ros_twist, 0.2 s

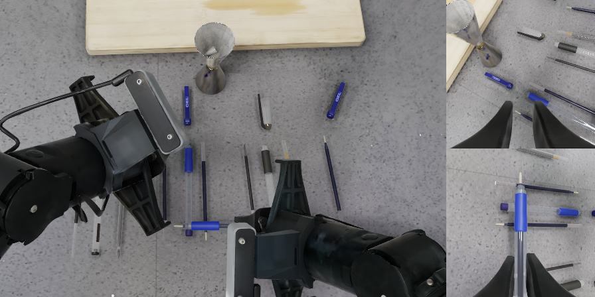R 268 -61 68, 32 48 -82, 93 0 37, 9. L 350 35 127, 44 -48 -76, -86 -47 -20, 15. Camera 154 5 718, 30 -6 -95, -2 -100 6

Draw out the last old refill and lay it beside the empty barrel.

right_twist: {linear: {x: 0.001, y: -0.002, z: 0.001}, angular: {x: 0.01, y: -0.05, z: 0.00}}
right_gripper: {position: 0.000}
left_twist: {linear: {x: -0.175, y: 0.074, z: -0.064}, angular: {x: 0.38, y: -0.18, z: -0.85}}
left_gripper: {position: 0.019}
